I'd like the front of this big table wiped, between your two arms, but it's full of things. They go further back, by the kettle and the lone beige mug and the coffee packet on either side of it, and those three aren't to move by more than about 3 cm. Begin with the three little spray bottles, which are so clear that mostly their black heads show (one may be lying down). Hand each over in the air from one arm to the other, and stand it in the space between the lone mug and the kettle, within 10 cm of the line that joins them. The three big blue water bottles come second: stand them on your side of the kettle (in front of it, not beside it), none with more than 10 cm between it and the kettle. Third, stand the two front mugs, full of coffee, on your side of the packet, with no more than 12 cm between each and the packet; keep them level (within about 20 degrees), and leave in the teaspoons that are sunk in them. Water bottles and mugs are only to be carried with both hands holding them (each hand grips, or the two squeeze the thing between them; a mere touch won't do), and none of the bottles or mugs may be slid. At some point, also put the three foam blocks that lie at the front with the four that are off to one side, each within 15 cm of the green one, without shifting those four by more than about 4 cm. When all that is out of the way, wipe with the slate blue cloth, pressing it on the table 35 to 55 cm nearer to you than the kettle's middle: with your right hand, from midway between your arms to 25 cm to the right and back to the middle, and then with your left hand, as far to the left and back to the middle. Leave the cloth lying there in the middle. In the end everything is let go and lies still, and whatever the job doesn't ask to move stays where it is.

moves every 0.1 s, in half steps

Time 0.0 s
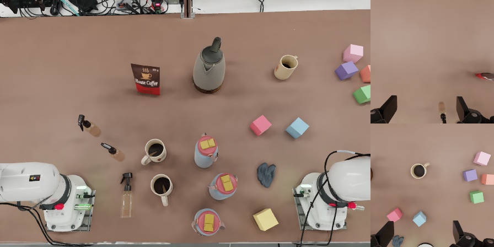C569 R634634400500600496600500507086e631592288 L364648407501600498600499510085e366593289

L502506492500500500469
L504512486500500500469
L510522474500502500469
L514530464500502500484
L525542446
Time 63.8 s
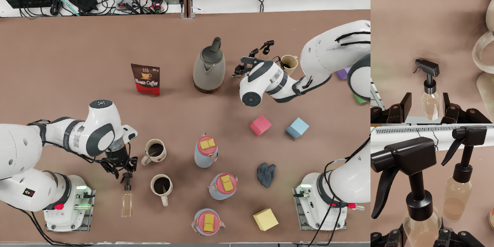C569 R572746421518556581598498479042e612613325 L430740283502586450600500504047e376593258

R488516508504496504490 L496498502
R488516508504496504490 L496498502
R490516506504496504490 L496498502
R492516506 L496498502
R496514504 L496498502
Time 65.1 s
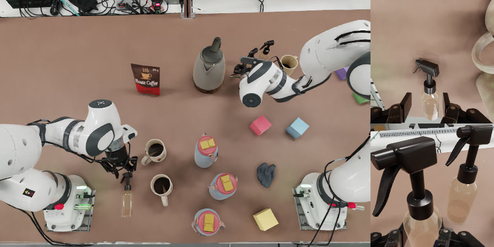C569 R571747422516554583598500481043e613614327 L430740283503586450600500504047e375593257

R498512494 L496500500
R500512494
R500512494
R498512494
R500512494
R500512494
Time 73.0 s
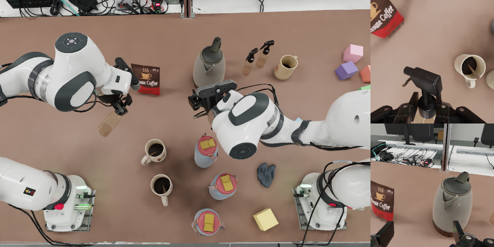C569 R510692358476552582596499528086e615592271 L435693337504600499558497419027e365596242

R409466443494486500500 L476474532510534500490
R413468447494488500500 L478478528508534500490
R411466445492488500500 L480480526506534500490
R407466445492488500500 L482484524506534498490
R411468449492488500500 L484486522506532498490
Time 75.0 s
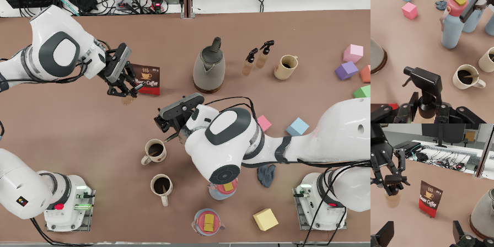C569 R481678336460553575588500547086e612593273 L450686351550585482465501406027e359592264

R490502502 L562460507480536464490
R498502504 L564460507478536464490
L566458505478536466490
R504498500 L562458505478534468490
R504494498 L546462504482526476490
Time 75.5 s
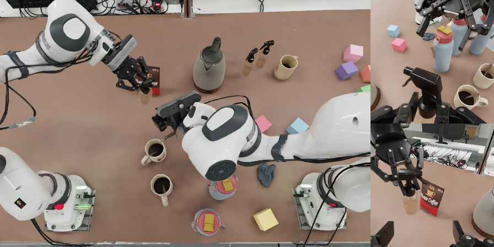C569 R479679336460555573588500547086e611593275 L461683352561569462446501416027e368592278

R504494498 L538464504484522480490
R506494500 L532462500484518482490
R506494500 L522462496486514486490
R506494502 L520462494488514486490
R506494500 L516462494488514488490
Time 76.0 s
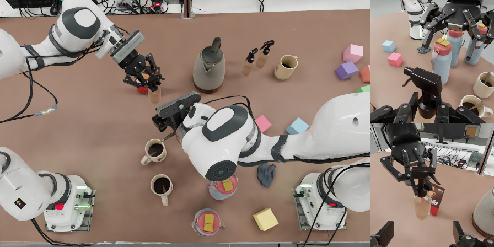C569 R479679336460555573588500547086e611593275 L468682353564560451439500421027e375594288

R506494500 L514460492490514488490
R506494500 L512462494490512488490
R506494500 L512462494490512488490
R506496500 L512464494488512488490
R506498500 L508464494490510490490
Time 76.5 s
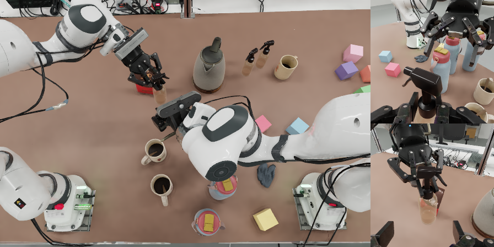C569 R479678336460555574588501547086e611593275 L472680353564553445435500424027e379595292

R506500500 L502466496492508494490
R506504500 L494468494494506496490
R506504500 L490466492496504496490
R504504500 L488464492496504496490
L488464490496504496490
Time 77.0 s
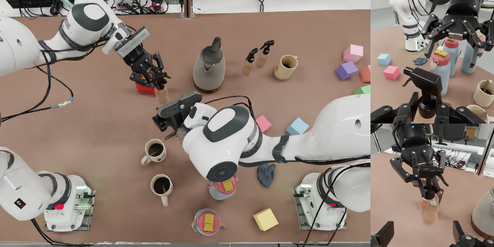C569 R480678336461554574588500547086e612593274 L473679354564551443433500425027e380596295

L490468492
L492478494
L496486492
L496492492
L496496492
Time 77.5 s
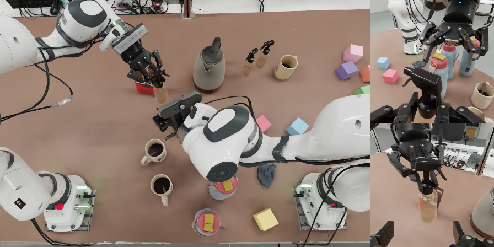C569 R480678336461554574588500547086e612593274 L472676353564550441432500426027e380596294

L498496494
L498500494
L498502494
L496504494
L498504494
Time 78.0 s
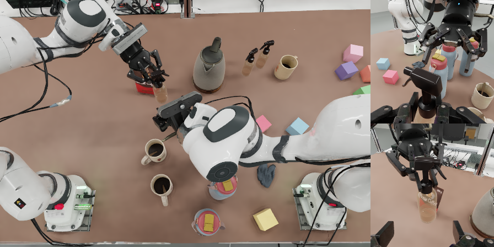C569 R480678336461554574588500547086e612593274 L472676353564550441432501426027e380596294

L498502496
hold
hold
hold
L502504502
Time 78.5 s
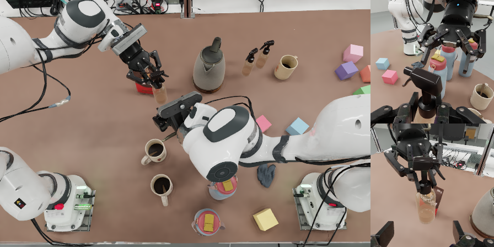C569 R480678336461554574588500547086e612593274 L471676352564549441433500426027e379596293

L502504502
L502504502
hold
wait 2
R496502504
R494506508
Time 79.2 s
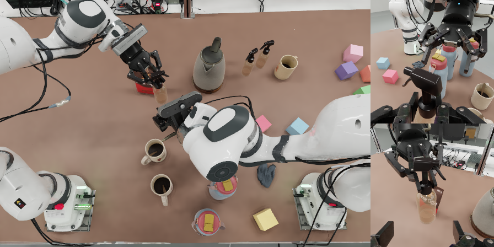C569 R480678336461555574588500547086e611593275 L472676353564550442433500426027e379596293

R488514520
R480524530
R466538546
R451552559
R439562569
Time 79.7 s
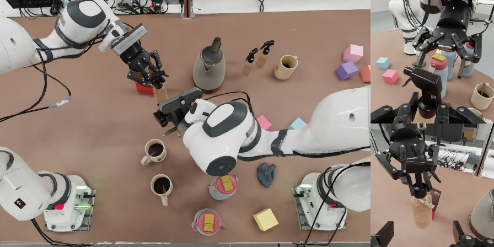C569 R480680342461554575589500546086e610594278 L472676353564550442433500426027e379596293

R433566569
R435560559
R439554551
R446544543
R452536535
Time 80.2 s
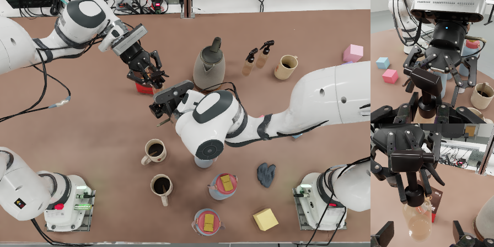C569 R475688351461556574589500546086e604597291 L472676352564550442433500426027e379596293

R456532530
R458528526
R460528524
R462528522
R464528520
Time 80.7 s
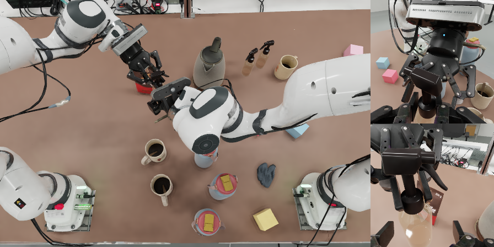C569 R473690355461556573589501546086e602599295 L472676352564550442433500426027e379596293

R464528518
R464528520
R464526516
R466524514
R468522510
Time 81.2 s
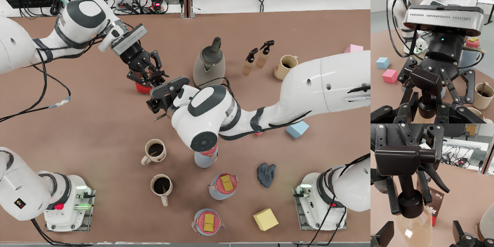C569 R472691356461556573589501546086e601601297 L472676352564550442433500426027e379596293

R470520508
R472520508
R474522506
R482524504500498498460
R490520502500498498460
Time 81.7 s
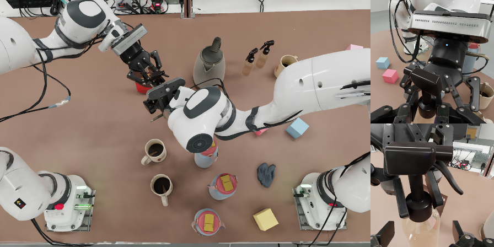C569 R468693357460554574588500547077e598603300 L472676352564550442433500426027e379596293

R496512502500500500460
R502502500500500500460
R504494498500500500460
R506492498500500500460
R506492498500500500460
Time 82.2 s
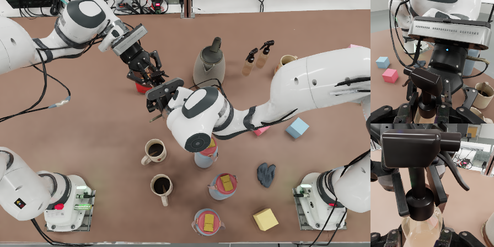C569 R467695357460555574588500547045e597604302 L471676353564550442433500426027e379596293

R506492498500500500460
R506492498
R504492498
R504492498
R504492496
R504492496
R504492496
R504492496
R504494496
R504494498
R504496498
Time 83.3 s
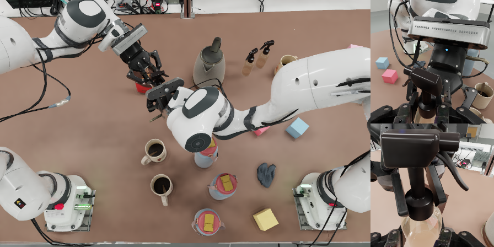C569 R468694357460555574588500547044e598604301 L472676352564550441432500426027e379596293

R504498498
R504498500 L500504502
L500504502
L500504502
L498504502
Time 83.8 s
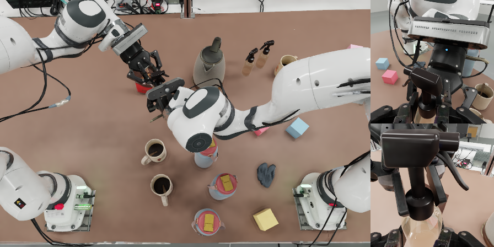C569 R468694357460555574588501547043e598603301 L472675352564550441432500426027e379596293

L498504502
L498506502500500502521
L498506502500500502521
L498506502500500502521
L498504502500500502515
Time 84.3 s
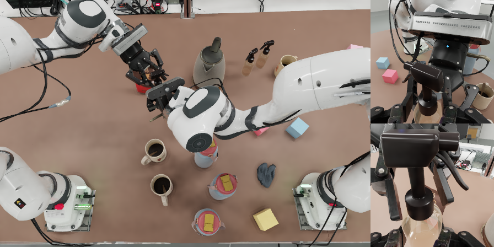C569 R468692357460554574588500547043e598603300 L472676353564550442433500426046e379596294

R502510500
R504518500
R502518500
R500514500
R496510500
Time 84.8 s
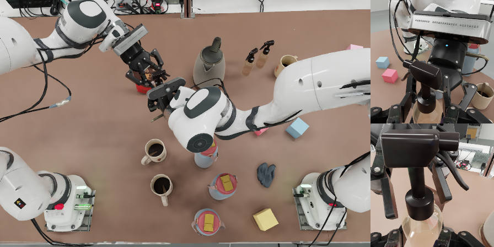C569 R469693357460554574588500547043e599603300 L472676353564550442433499426048e379596294

R494508500
R494506500
R494506500
R494506500
R494506500
R494504500 L496494504
R494502502 L492492506
R494498502 L480482516
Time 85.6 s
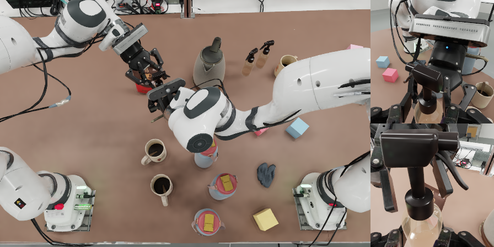C569 R469694357461555574588500547043e598603300 L471676353564551442433500426048e379596294

R494496502 L468474526
R494496502 L448464531
R496496502 L436458533
R506498506502502500490 L440474495500502500500
R516500508502504500490 L450490455500504500500
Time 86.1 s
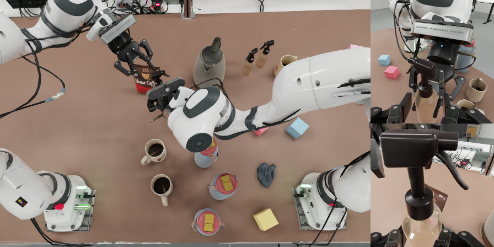C569 R468694357461555574588500547043e598603301 L462671358563552442432499426048e377595294

R520502508502506500490 L465500430502506500500
R530502510500508500490 L469506406502506498538
R538504512500510500490 L469508392504506498538
R542504512500510500490 L471510396506506498538
R562504517500514500490 L475512392508506498526
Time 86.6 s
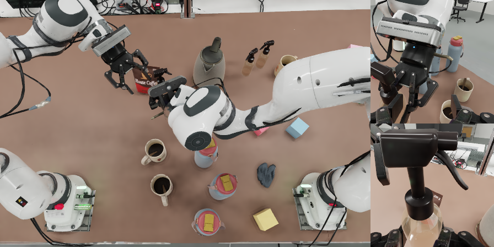C569 R471694360464555575590500543043e599603301 L457672345559553438429496429077e372593286

R580502521500518502490 L477514390508506498514
R586498521502518502490 L481516398508506496500
R602492525504522502490 L487516394510508498500
R616486527506524500490 L491518392510508498500
R616482525506524500490 L495516396510510498500
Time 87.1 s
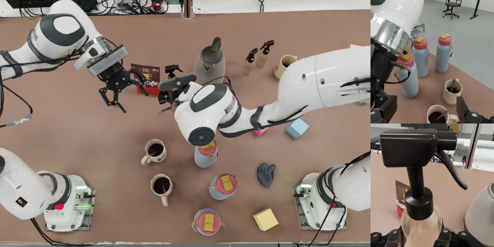C569 R482697365473557578594500533043e601601300 L455675329554555437426496433085e365591276

R620480525506526500490 L511514398512510498500
R624480527506526502490 L523514400512512500500
R618482527508526502490 L529512408512510500500
R622482529508526502490 L547516423510510502500
R624482529506526500490 L561518439510510502500
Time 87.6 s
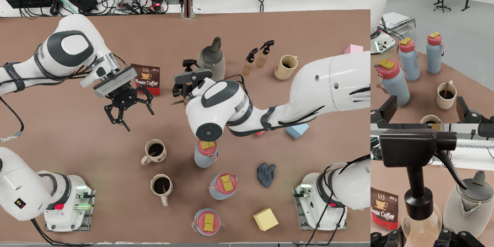C569 R497697371485557581598500519043e605598295 L460677314547560435420498440085e362591269

R618482527506524500490 L567518453508510502500
R620480529506526502490 L578524469506508500500
R624480529508528502490 L588530487502508500500
R618480525508526502490 L590532499500506500500
R620480525508526502490 L598538511498506500500
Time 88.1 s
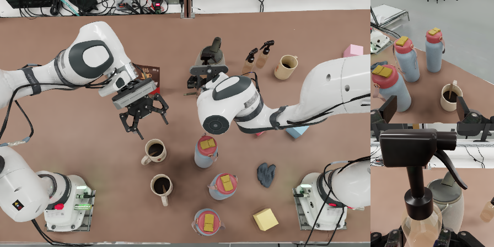C569 R513698378497557582600499504043e609596290 L471681310541565436416500445085e367591272

R620480525506526502490 L606542519498506500500
R616478525506524502490 L600540519
R618482525506526502490 L602540523498506498500
R620488525508526502490 L602542525498506498500
R612492521508524502490 L596538525
